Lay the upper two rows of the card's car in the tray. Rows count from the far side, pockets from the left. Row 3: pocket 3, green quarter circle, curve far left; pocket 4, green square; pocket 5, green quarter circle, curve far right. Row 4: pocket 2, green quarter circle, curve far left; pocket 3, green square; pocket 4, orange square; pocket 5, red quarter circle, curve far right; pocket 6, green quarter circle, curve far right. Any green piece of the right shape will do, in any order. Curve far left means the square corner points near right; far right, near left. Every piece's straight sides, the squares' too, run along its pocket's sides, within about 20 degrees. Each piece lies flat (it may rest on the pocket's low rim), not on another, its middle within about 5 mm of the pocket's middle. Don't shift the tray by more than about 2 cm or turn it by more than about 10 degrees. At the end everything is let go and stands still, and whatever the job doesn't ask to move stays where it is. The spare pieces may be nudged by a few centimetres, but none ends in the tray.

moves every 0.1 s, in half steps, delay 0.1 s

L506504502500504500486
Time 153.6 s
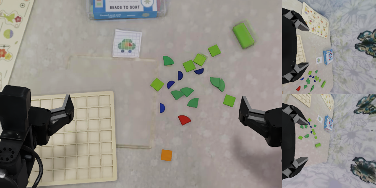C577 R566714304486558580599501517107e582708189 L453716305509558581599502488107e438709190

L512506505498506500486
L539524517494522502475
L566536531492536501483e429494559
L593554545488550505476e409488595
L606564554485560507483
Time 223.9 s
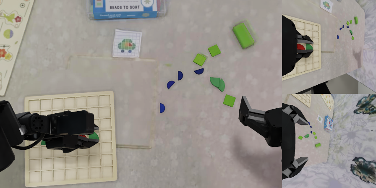C577 R566714304486558580599501517107e582708189 L474763286558582503504501400024e390671235

L500510496498500500490
L500506496498502500514
L500504496500502500513
L498504498500500502510
L498504498
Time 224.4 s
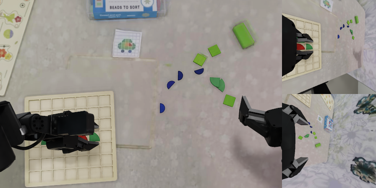C577 R566714304486558580599501517107e582708189 L474764286558582502504500400034e391672235

hold
hold
L500484498
L500470500
L480456502502496500518
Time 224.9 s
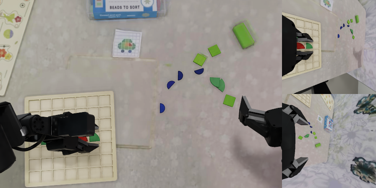C577 R566714304486558580599501517107e582708189 L475762285557582501504499400036e390670234

L462452501502492500518
L420450498502486500530
L390448494500480500521
L370454490500478502522
L375454489500478502513
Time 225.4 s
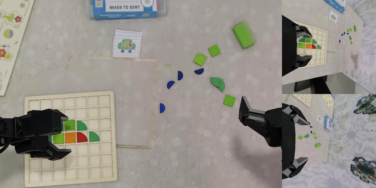C577 R566714304486558580599501517107e582708189 L454748284558581510517500401073e382654225

L404470491500484504507
L434482495500490504500
L472492498
L486500499
hold
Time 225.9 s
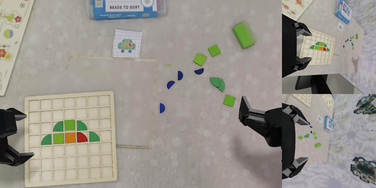C577 R566714304486558580599501517107e582708189 L440743283556582514525500403080e380642218

hold
hold
hold
hold
hold
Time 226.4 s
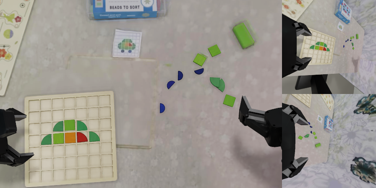C577 R566714304486558580599501517107e582708189 L440743283556582514525500403080e380642218

hold
hold
hold
hold
hold
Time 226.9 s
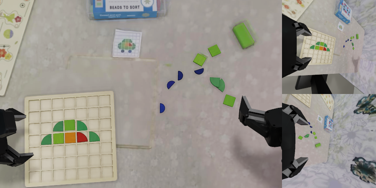C577 R566714304486558580599501517107e582708189 L440743283555582514525500403080e380641217

hold
hold
hold
hold
hold
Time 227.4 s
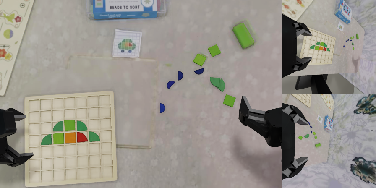C577 R566714304486558580599501517107e582708189 L440743283555582514525500403080e380641217

done
